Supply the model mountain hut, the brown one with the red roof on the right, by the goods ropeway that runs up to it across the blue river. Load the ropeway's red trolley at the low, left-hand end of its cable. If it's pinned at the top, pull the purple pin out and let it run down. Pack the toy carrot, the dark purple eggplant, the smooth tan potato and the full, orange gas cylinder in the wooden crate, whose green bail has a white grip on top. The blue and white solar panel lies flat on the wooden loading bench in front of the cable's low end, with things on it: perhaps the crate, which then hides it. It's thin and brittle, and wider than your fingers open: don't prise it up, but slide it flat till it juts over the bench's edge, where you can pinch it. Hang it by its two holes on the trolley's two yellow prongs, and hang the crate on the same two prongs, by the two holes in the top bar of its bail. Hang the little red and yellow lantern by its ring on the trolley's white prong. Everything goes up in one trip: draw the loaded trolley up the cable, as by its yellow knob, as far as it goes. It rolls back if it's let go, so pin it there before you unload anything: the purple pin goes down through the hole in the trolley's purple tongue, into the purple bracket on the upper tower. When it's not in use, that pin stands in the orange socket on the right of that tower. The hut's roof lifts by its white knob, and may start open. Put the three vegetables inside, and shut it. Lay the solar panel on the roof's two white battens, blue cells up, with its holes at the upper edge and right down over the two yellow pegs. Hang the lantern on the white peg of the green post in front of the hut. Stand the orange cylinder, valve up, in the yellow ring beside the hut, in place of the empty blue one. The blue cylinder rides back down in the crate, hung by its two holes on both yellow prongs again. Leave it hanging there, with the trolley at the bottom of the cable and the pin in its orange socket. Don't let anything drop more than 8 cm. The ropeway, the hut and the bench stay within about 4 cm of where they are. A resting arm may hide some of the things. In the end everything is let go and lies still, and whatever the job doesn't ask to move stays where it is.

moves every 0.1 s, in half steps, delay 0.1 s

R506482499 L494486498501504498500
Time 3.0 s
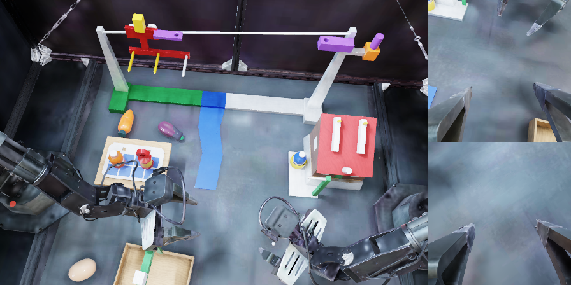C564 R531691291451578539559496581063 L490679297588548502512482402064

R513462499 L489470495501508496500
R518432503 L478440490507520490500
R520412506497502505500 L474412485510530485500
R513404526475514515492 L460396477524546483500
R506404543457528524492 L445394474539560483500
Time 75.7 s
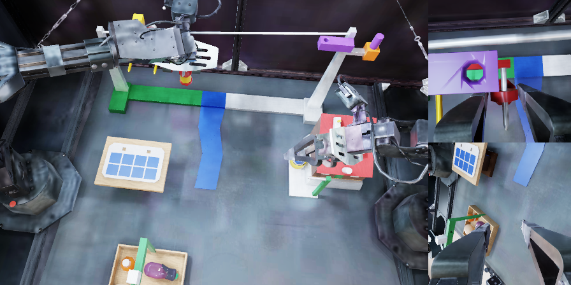C564 R538652322425563521566572521032 L483657380500584555600503496032

R425548514520496516500 L499468480
R415556514522492528500 L497444462
R413558510522486535500 L496428449
R419554515515484537500 L475446431495518504500
R448536505507484525500 L476470450495518504500
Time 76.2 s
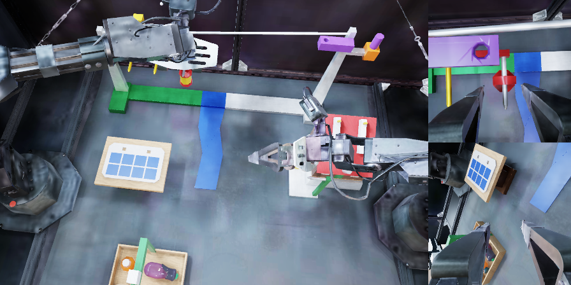C564 R522661326416548526555577532032 L482651376499584555600504497038

R449538506505480525500 L460492445492524512500
R439544511497476529500 L435520433483546525500
R427550515488472535500 L413538415476568535500
R424544518484470533500 L409546413472580534500
R424540515483472532500 L411550414470582530500
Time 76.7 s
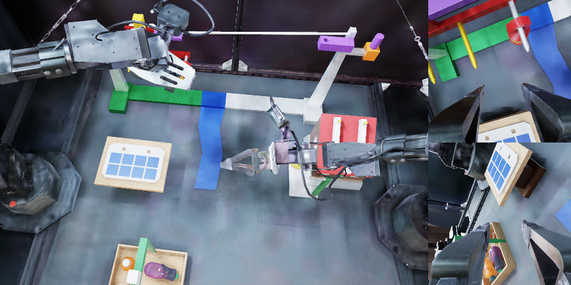C564 R505673327404526508527589537032 L470650362502590544590517460038

R432538511488478524500 L413550418469586524500
R438536508493486517500 L413548422469584520500
R451528507498494510500 L409552420470586516500
R461522504498498506500 L407556416470586508500
R476506503 L402560410473582501500
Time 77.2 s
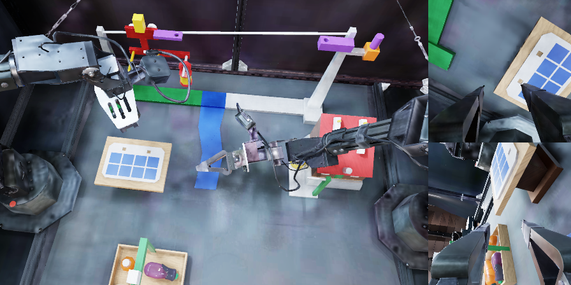C564 R491685329401515494512594532032 L452658347509598518538514409038

R488494499 L397564407476578496500
R494484501 L417564423483554493500
R496482499 L442566440487534494500
R497484501 L466562464492514497500
R497482501 L482558480494506501500
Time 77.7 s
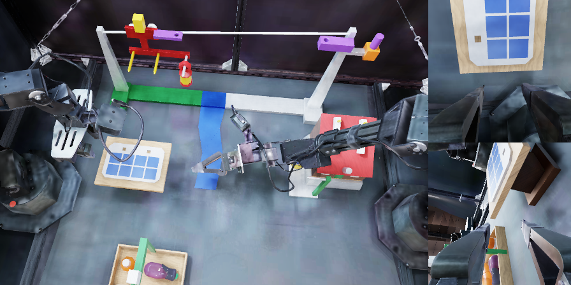C564 R489687329401515494512594532032 L435669333518598501493502400038

R497484501 L492540487
R497484501 L495524489
R497484501 L495516489495500504500
R497484501 L495514489495500504500
R497484501 L494514491495500504500
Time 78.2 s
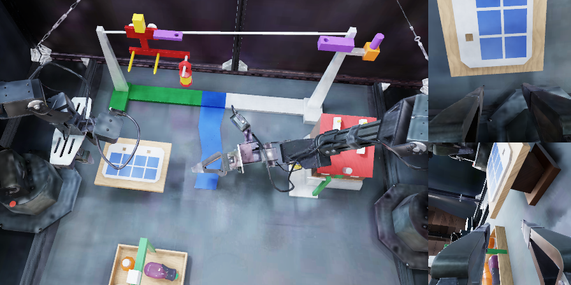C564 R489687329401515494512594532032 L434673332519598500491502400038

R497484501 L496514492
R498486499 L496514492
R498486499 L496514492
R498488499 L494514491497498505500
R498488499 L494514491497498505500
R498488499 L494514491497500505500
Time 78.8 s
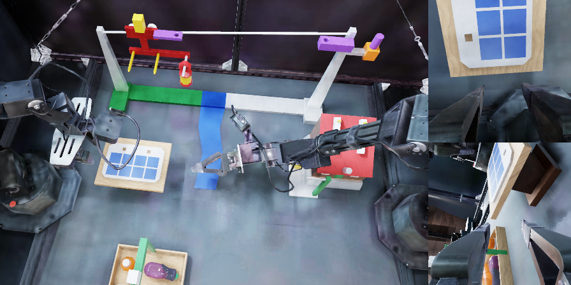C564 R489686329401514494511594532032 L434673332519598500491502400038

R499488502 L495514489495500504500
R499488502 L495514489495500504500
R499488502 L495514489495500504500
R500490500 L497514491
R500490500 L497514491
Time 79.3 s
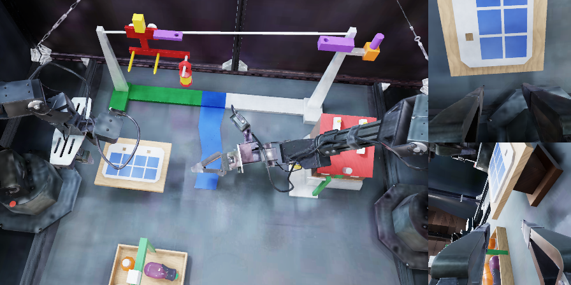C564 R489686329401514494511594532032 L434673332519598500491502400038

R500494500 L497514491
R500496500 L495514489495500504500
R500496500 L495514489495500504500
R500496500 L495514489495500504500
R500496500 L497512491
R500496500 L497512491
L496512492
L494514491497500505500
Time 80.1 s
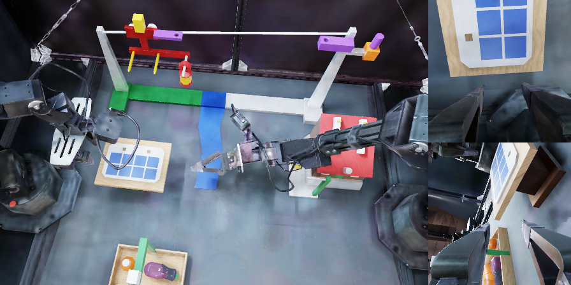C564 R489685329401513494510594533032 L434674332519598500491502400038

L496512492
L497512491
L495514489495500504500
L495514489495500504500
L497512491495500504500
L500520493497498505500
L502532497495498507500
L501532496495500507500
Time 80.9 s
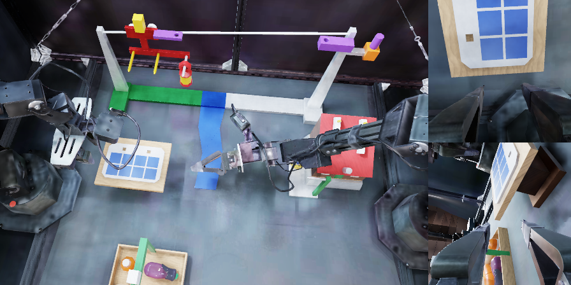C564 R489685329401513494510594533032 L434674333519598500491502400038

L501534496495498507500
L501536496495498507500
L501538496497498508500
L499534494495498507500
L499534494495498507500
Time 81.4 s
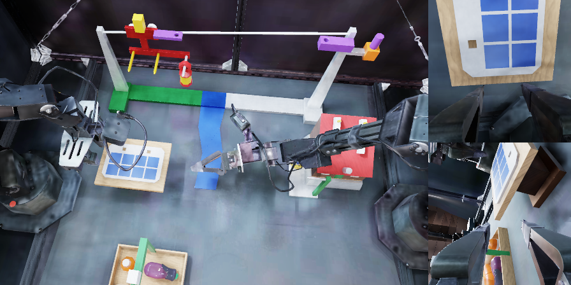C564 R489685329401513494510594533032 L436679334517599501492502400038

L498536496495498507500
L499534494495498507500
L495530494497500505500
L493526493497500505500
L492522490497498505500
